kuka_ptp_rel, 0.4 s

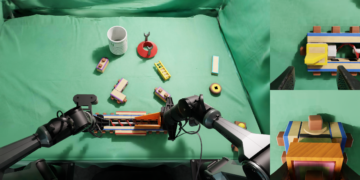R joints 30 86 -40 18 42 106, 192 -126 49, 1 28 -96, -100 2 0, 42. L joints -52 77 -44 17 56 -57, 184 148 97, 26 0 -97, -1 -100 0, 47. Camera 0 0 851, 38 -2 -92, -2 -100 1

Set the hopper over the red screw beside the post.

R: PTP_REL {A1 0.07, A2 -0.27, A3 -0.03, A4 -0.09, A5 0.10, A6 0.51}
R: GRIP(57.8)
L: GRIP(47.5)
